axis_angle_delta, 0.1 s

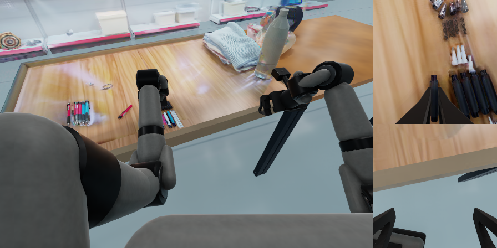R 553 -246 74, 50 9 -86, 18 -98 1, 89. L 645 189 13, 54 8 -83, 13 -99 -2, 8. Base. Camera 64 61 504, 70 0 -72, 0 -100 0

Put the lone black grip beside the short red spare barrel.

right position: 0.0 0.0 0.0
left position: 0.0 0.0 0.1; gripper: 0.5
